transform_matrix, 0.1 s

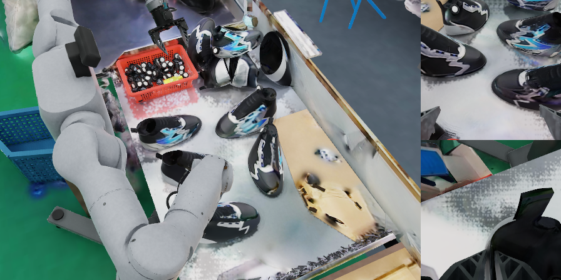R 196 -287 123, -20 -2 -98, 36 93 -9, 5. L 365 337 242, 15 -73 -67, -98 -20 0, 83. Camera 67 -703 1146, 23 54 -81, 92 -38 0
right matrix: -0.913 0.355 -0.199 0.196 0.366 0.930 -0.021 -0.287 0.178 -0.092 -0.980 0.123; gripper: 0.005
left matrix: 0.135 -0.980 0.146 0.365 -0.656 -0.199 -0.728 0.337 0.743 0.002 -0.670 0.242; gripper: 0.083

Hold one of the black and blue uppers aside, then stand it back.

right matrix: -0.914 0.358 -0.194 0.198 0.367 0.930 -0.012 -0.285 0.176 -0.082 -0.981 0.126; gripper: 0.000
left matrix: 0.136 -0.980 0.146 0.365 -0.656 -0.199 -0.728 0.337 0.742 0.003 -0.670 0.242
